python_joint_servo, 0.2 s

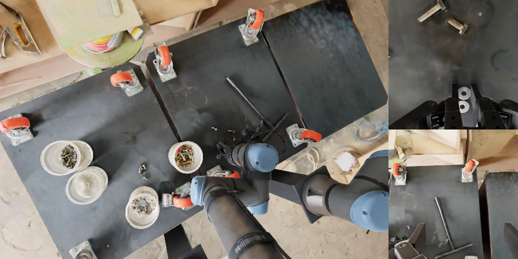R joints -72 -53 -112 -76 82 16, 370 -339 561, 50 2 -86, -1 -100 -3, 88. L joints -121 -122 -135 -14 90 39, 288 -45 13, 0 0 -100, -94 -34 0, 17. Camera 456 212 829, -3 -23 -97, -43 -87 22
right.servo_j([-1.262, -0.925, -1.948, -1.331, 1.438, 0.274])
right.gripper.move(0.088)
left.servo_j([-2.112, -2.121, -2.349, -0.241, 1.572, 0.673])
left.gripper.move(0.017)

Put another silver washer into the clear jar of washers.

left.gripper.move(0.013)
